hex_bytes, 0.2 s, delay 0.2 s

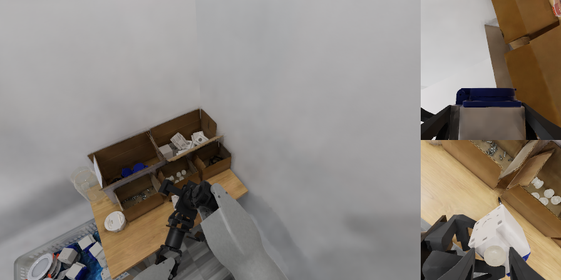R -99 675 318, -44 83 33, 33 -19 92, 33. L -92 731 332, 28 -24 93, -43 83 34, 64. Base. Camera 836, 0 75 67, 100 0 0

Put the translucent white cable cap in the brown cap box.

7FF8167FC7F880C805DE0800800800800800800BC3800800800
